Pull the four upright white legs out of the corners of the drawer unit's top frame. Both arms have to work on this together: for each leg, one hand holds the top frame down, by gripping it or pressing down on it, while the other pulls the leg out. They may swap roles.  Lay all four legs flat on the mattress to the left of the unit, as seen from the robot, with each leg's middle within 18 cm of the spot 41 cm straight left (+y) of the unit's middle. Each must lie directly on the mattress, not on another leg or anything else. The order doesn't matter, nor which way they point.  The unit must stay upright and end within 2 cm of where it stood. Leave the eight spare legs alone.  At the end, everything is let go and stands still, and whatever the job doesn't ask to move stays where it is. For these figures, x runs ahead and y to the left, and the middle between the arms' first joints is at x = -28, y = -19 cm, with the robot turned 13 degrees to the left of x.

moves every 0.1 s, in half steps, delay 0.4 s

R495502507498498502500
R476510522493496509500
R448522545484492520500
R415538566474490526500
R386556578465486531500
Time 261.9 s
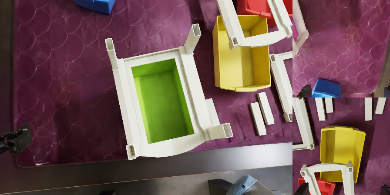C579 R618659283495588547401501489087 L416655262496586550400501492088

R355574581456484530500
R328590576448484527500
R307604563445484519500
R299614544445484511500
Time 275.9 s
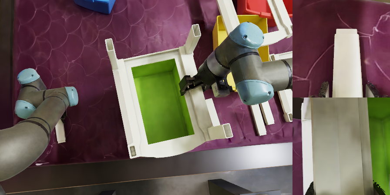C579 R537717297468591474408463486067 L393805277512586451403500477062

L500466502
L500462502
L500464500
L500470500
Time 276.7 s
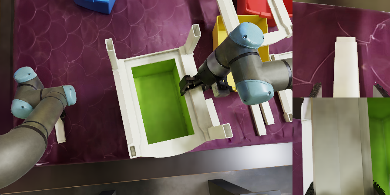C579 R537717297468591474408463486067 L393797277512587451403500476066

hold
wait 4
L505496506502502498500
L516484521507506491500
L536464543517512482500
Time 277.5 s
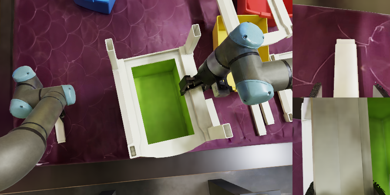C579 R537717297468591474408463486067 L393796277512587452403501477066

L556440569528520471500
L576418588537526463500
L589394600544534456500
L604368607554540451500
L612342611562546450500
L620320606568548450500
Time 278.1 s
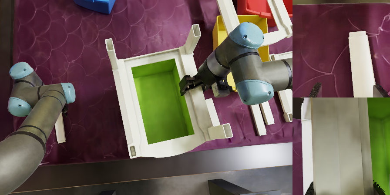C579 R537717297468591474408463486067 L402787287522590463402519489066

L621300596574552451500
L622286582578554453500
L618276562581556459500
L612274544579554463500
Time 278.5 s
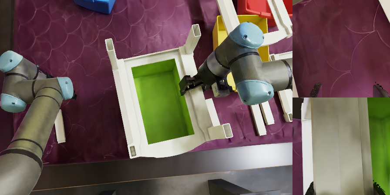C579 R537717297468591474408463486067 L421760307543589488415545526066

L600280523577550467500
L589294506574544471500
L574316493566538476500
L561348485555532481500
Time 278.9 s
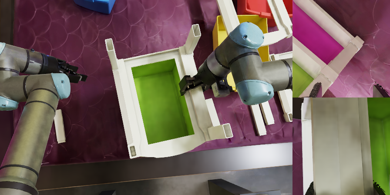C579 R537717297468591474408463486067 L443720319566574510445539573066

L543388484541524484500
L527430488525514492500
L512468495512506495500
L504492500
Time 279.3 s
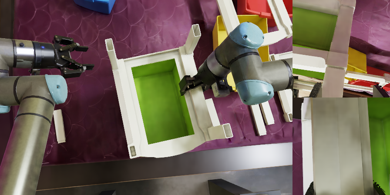C579 R537717297468591474408463486067 L457686319581555519471510595066

hold
hold
L498504502
L498504502
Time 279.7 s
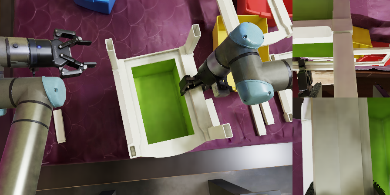C579 R537717297468591474408463486067 L460677318585550520477500597066

hold
hold
hold
hold
L510506501
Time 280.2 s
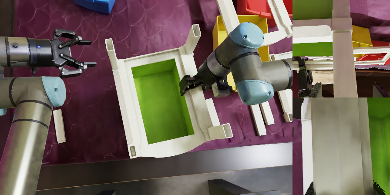C579 R537717297468591474408463486067 L460677318585550520477500597066

L520512504
L531518505
L531518505
L530518503
L522514502
L522516504
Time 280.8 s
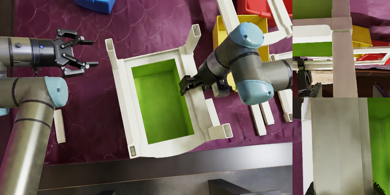C579 R537717297468591474408463486067 L463678319585549520477500597066

L524516504
L531518505
L529518505
L518514504
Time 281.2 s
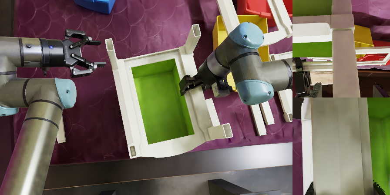C579 R537717297468591474408463486067 L467681320585549520477500597066

L512510501498500500460
L508506499498500502460
L508506499500500502460
L504504500500500500476
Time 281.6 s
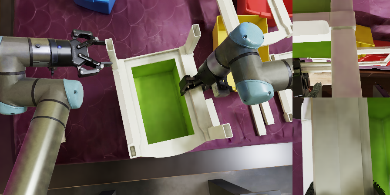C579 R537717297468591474408463486067 L472684321585549520477500597066

L502502500500500500485
L502502498498502500485
L502496500500502500485
L502490500
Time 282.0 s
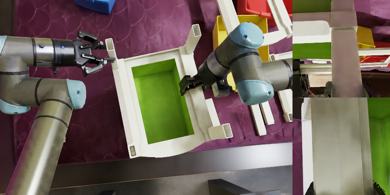C579 R537717297468591474408464486067 L473684321584550520477500597039

L502478500
L502468500
L502458498
L490468497
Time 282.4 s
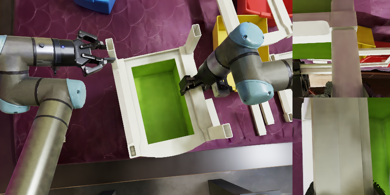C579 R537717297468591474408464486067 L473684321584550519478500597039

L479476494
L471482493
L471482493
L475482494
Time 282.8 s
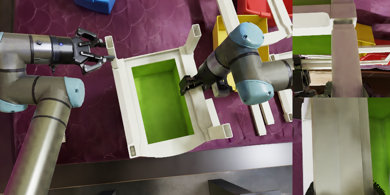C579 R537717297468591474408464486067 L473679321584550519478500598039

L475480494
L475478492
L471476493
L473476494
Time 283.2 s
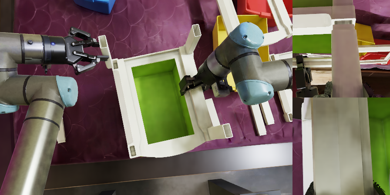C579 R537717297468591474408464486067 L468677320585550519478500598039

L473476494
L473476494
L471476493
L477478494
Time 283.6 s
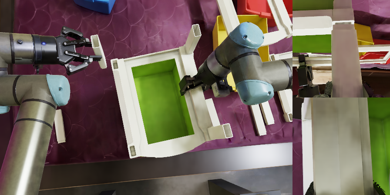C579 R537717297468591474408464486067 L463673318585550519478500598039

L488486495
L496492498
L500496500
L500496500
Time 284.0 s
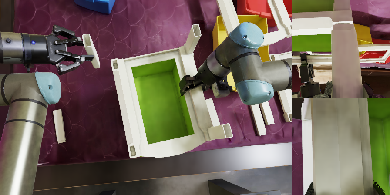C579 R537717297468591474408464486067 L458670317585550519478500598039

L500496500
L500496498
hold
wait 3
L496508504496498500490
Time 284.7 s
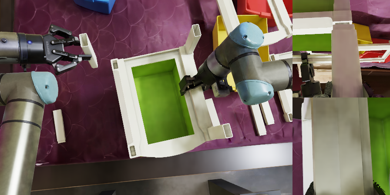C579 R537717297468591474408464486067 L458669317585550519478500598039

L487528515488492503490
L475560532475486508490
L458592550463480513490
L445622559451474518490
L429648564444466523490
L417672562436462526490
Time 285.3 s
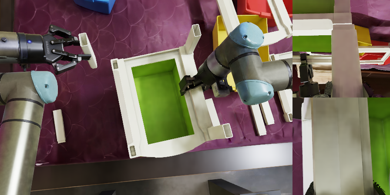C579 R537717297468591474408464486067 L456673319583553519474506596039

L405688557430458528490
L393704544427454533490
L386710530427450537490
L379716515427450541490
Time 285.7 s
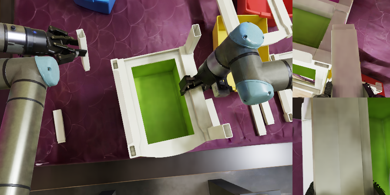C579 R537717297468591474408463486067 L444698330571569514454531583039

L376712501429450542490
L374706485434452546490
L377692473438454546490
L382678462444458545490
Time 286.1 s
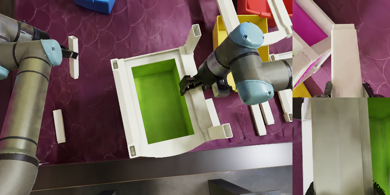C579 R537717297468591474408463486067 L424734336553585497425548545039

L390660460450464545490
L402642455458470542490
L416620457463474537490
L432596460471478531490
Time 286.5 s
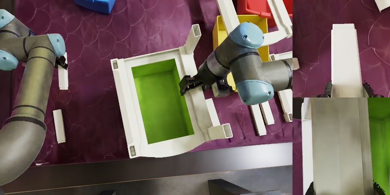C579 R537717297468591474408463486067 L402769332531591473406533503039

L449570470478486524490
L468544481487492515490
L485520491495496507490
L498508496
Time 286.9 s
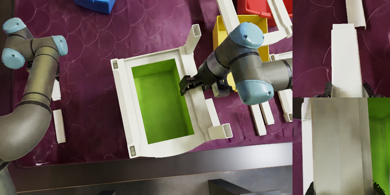C579 R537717297468591474408463486067 L386792325516588456402508481039

L500504498
L500504498
L500504498
L500504498
